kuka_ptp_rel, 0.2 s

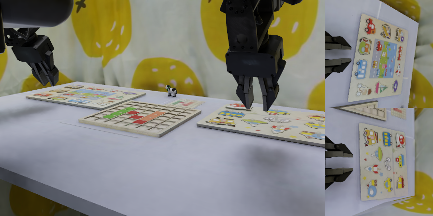R joints 41 -24 -24 -147 -60 72 -29, 240 -306 87, 50 0 -87, 0 -100 0, 25. L joints 40 17 11 -148 63 65 52, 232 254 78, 49 11 -86, 20 -98 0, 21. Camera -329 -446 218, 83 50 -25, 52 -85 0

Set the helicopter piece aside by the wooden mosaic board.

R: GRIP(25.1)
L: PTP_REL {A1 -2.40, A2 -2.96, A3 -1.98, A4 2.90, A5 0.56, A6 -3.67, A7 6.28}
L: GRIP(21.0)
